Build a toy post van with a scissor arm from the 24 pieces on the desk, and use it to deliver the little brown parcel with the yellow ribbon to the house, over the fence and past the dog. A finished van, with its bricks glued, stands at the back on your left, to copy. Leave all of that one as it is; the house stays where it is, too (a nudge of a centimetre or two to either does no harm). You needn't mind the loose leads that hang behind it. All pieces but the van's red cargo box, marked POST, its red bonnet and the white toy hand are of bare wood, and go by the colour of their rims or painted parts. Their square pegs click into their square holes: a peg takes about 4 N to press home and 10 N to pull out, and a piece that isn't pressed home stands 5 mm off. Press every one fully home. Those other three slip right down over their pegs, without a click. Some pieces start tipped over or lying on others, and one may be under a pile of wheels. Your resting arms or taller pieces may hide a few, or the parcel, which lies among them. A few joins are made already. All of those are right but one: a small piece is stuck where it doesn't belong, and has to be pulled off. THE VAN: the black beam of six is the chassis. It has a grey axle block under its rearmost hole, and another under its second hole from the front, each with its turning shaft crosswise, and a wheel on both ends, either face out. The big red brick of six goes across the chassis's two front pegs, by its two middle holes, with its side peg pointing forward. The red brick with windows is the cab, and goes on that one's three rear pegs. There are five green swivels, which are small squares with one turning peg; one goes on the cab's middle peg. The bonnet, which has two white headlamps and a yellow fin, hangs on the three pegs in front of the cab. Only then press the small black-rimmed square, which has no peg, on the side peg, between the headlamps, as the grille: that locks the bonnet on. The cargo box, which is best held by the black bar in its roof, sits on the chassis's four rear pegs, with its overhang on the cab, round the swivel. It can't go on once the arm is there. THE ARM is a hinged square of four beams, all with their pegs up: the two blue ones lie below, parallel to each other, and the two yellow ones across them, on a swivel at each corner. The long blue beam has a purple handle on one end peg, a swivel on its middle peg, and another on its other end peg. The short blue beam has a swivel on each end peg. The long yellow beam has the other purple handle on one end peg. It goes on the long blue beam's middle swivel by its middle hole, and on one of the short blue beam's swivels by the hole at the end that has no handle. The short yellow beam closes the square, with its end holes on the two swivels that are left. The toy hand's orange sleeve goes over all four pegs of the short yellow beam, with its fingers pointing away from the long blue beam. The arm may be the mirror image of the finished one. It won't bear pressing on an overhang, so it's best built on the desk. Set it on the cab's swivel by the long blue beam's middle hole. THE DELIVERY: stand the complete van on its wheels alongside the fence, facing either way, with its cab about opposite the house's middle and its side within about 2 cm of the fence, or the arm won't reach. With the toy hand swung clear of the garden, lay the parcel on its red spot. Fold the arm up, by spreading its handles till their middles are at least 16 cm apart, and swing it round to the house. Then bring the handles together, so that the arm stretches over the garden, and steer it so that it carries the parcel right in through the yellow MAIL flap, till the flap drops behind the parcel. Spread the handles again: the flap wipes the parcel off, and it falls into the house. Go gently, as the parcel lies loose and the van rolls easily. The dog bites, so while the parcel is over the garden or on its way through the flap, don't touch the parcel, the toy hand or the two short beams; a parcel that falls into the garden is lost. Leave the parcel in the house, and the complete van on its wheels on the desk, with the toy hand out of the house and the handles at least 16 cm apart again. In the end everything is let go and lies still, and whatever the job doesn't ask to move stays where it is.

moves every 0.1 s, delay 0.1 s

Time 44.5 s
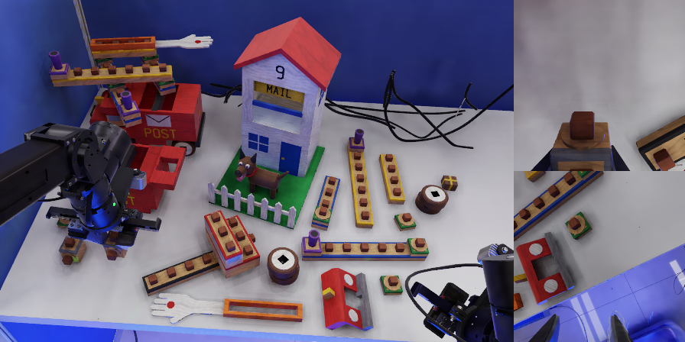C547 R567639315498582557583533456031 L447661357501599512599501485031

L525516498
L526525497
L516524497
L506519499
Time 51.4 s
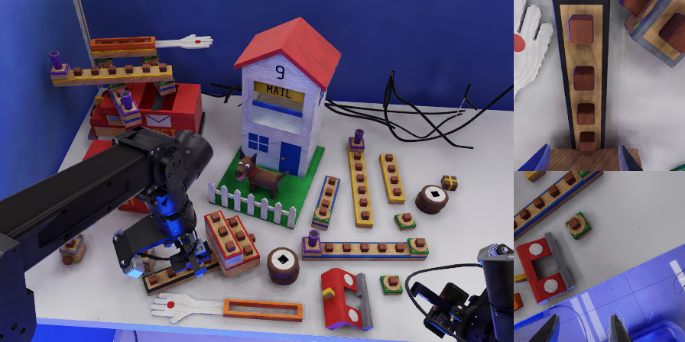C547 R567639315498582557583533456031 L478663354513599505458501591044

L505528503
L504522504
L503515504
L502506504502500500460
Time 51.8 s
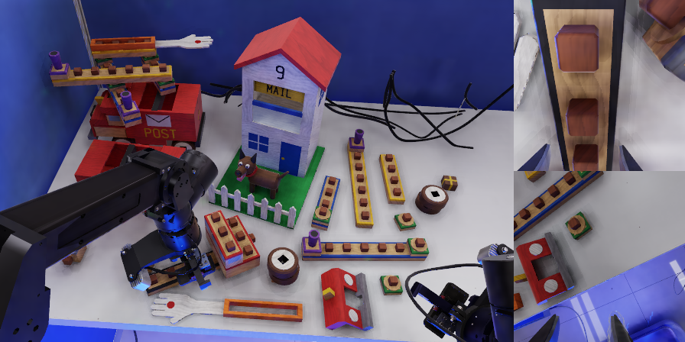C547 R567639315498582557583533456031 L479673354513599504458501591044

L501502502501500500460
L500501501501500500470
L500501501501500500470
L500501501501500500470
hold
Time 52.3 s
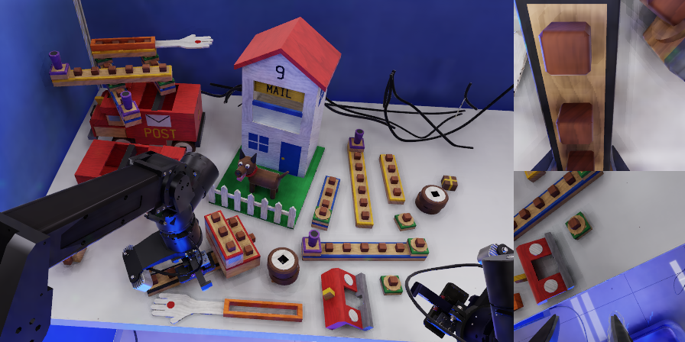C547 R567639315498582557583533456031 L479673354513599505458501591031

hold
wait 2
L500493501
L500486501
L500470500
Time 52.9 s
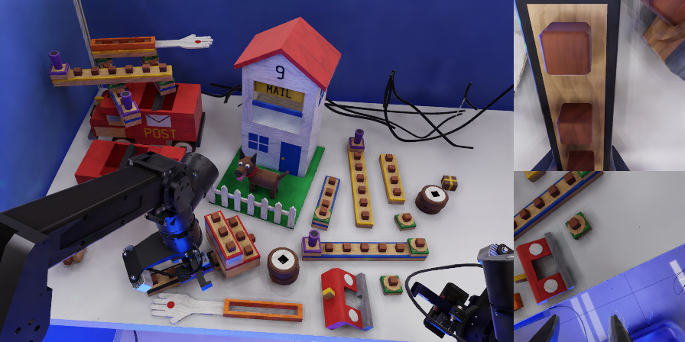C547 R567639315498582557583533456031 L479673354513599505458501591031

L501456501
L493456501501504500490
L484463501501507500490
L463477498500516501490
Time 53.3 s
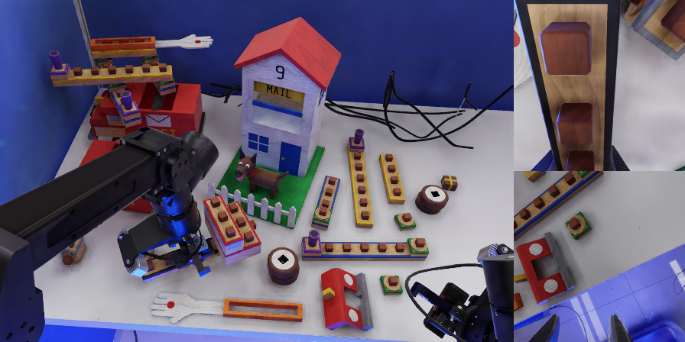C547 R567639315498582557583533456031 L478662354512599505460500592031

L445484499500523501490
L436489495500529500490
L436492490500532499490
L447495487501530498490
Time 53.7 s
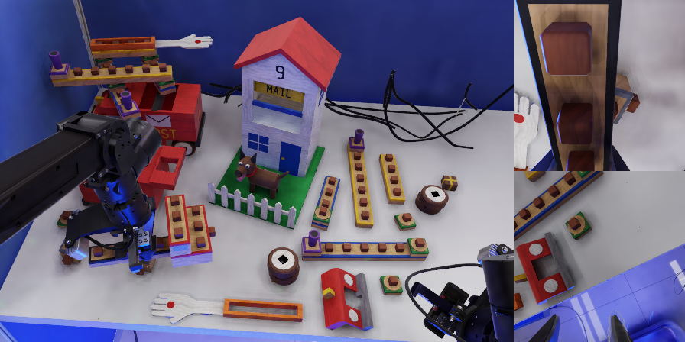C547 R567639315498582557583533456031 L457659353511599500485502599031

L457496487502527497490
L477500492502519497490
L491502497502511497490
L501500500502506497490
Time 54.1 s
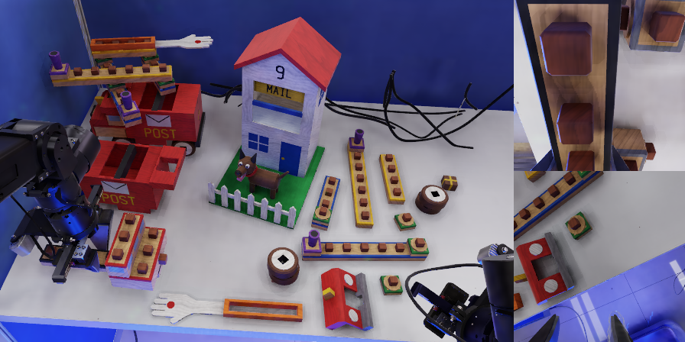C547 R567639315498582557583533456031 L442660349512599496511502599031

L502496501501503498490
L502493501
L501493501
L501494500
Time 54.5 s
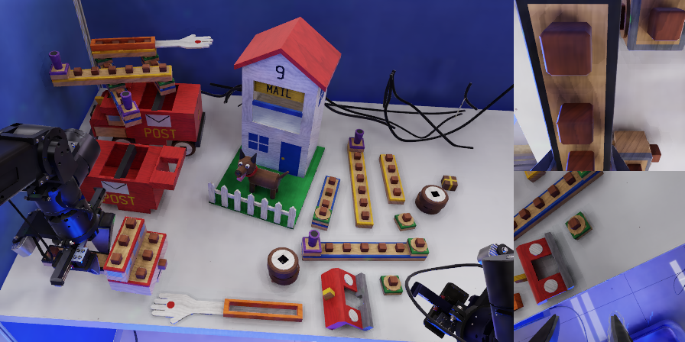C547 R567639315498582557583533456031 L442661348512599496515502599031

L501494501
L501495500
L501496500
L501498500
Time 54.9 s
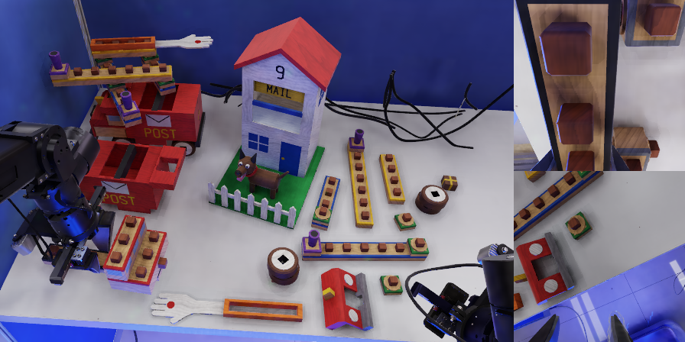C547 R567639315498582557583533456031 L442660349513599497515501599031

hold
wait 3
L501499507500500499490
L502499514500499498490
L503502522499499496490
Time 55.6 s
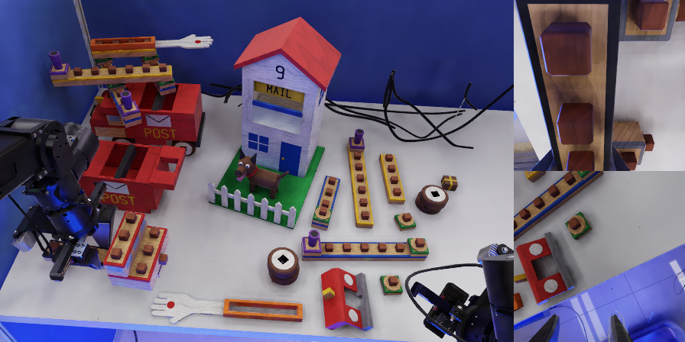C547 R567639315498582557583533456031 L443658350514599498516500599031

L502504524498499495490
L501506516498500496490
L501508506
L501507500
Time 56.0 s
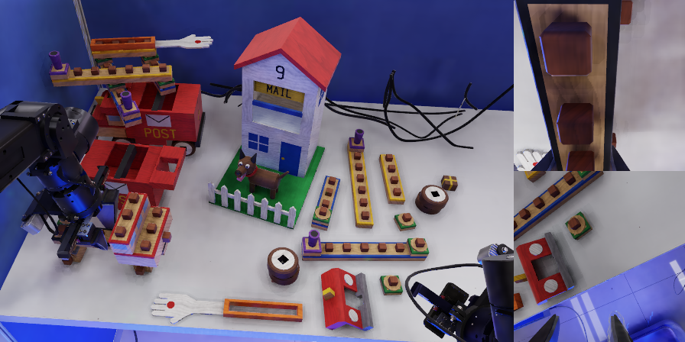C547 R567639315498582557583533456031 L443659359519598498514499599031

L501504500
L501503500
L501503500
L501503499
